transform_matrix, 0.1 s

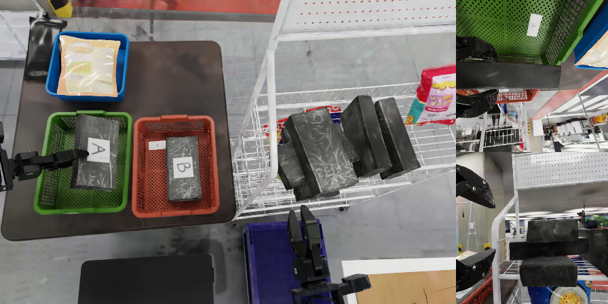R 265 -455 160, 100 9 -1, -1 3 -100, 77. L 460 118 5, 32 -78 -54, 1 -57 82, 47. Camera 171 -218 867, 32 -10 -94, -5 -99 9
right matrix: 0.094 -0.014 0.995 0.265 -0.995 0.031 0.094 -0.455 -0.032 -0.999 -0.011 0.160; gripper: 0.077
left matrix: 0.947 0.005 0.321 0.460 0.267 -0.568 -0.779 0.118 0.178 0.823 -0.539 0.005; gripper: 0.047

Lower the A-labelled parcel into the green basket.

right matrix: 0.081 -0.014 0.997 0.256 -0.997 0.013 0.081 -0.486 -0.014 -1.000 -0.013 0.157; gripper: 0.075
left matrix: 0.956 0.001 0.294 0.461 0.237 -0.592 -0.771 0.126 0.173 0.806 -0.566 -0.017; gripper: 0.004
